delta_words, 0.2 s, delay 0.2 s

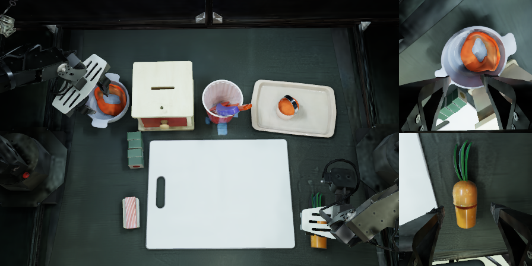R 286 921 88, 2 99 14, 100 -1 -9, 60. L -254 896 384, 10 99 6, 59 -11 80, 44. Camera 991, 0 95 32, 100 0 0

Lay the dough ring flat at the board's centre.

R left 1 up 3 near 2 tipleft 1 L right 7 down 9 away 21 tipnear 8 ccw 11 tipleft 8 close 1
